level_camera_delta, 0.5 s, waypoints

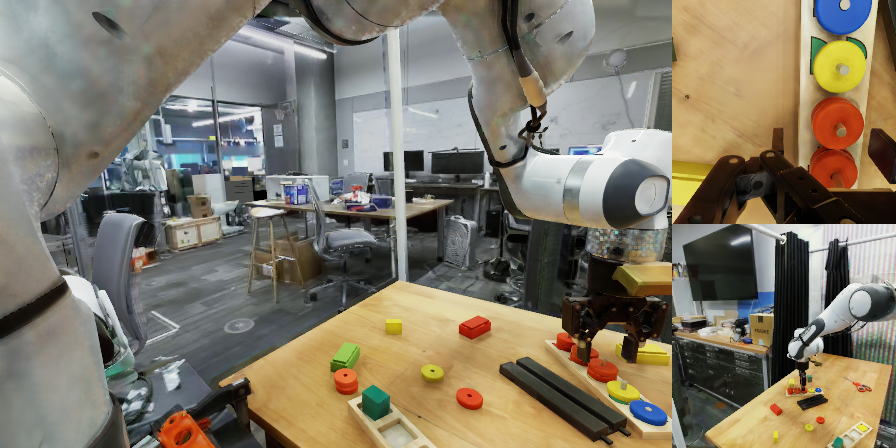R 419 324 479, 0 100 -1, -100 0 5, 62. Camera 366, -1 20 98, 100 3 0

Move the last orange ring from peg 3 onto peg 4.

R490504492501497501501
